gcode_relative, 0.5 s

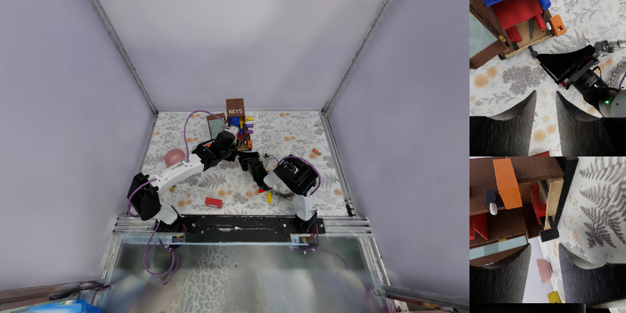R 367 -9 55, 90 29 -32, -30 -10 -95, 43. L 309 27 180, 68 -37 -64, -39 -91 11, 28. Camera -173 -1 957, 51 2 -86, 1 -100 -2

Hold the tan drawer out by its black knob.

T1 G91 G1 X-4.1 Y-4.6 Z-5.7 A-0.9 B0.8 C-0.2 S43.7
T2 G91 G1 X-11.4 Y5.5 Z3.2 A6.8 B5.3 C-7.3 S28.2
